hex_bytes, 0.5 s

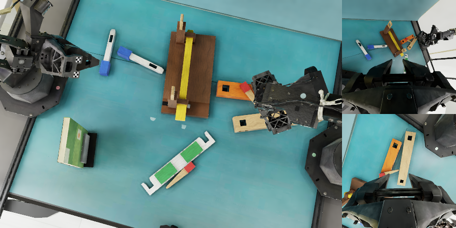R 265 861 228, 29 95 15, 31 6 -95, 63. L -178 688 294, 74 64 21, 63 -53 -57, 33. Camera 979, 0 97 23, 100 0 0

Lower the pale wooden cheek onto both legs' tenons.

8728A093D76477A93E0397FE7FA8007F78027F9787
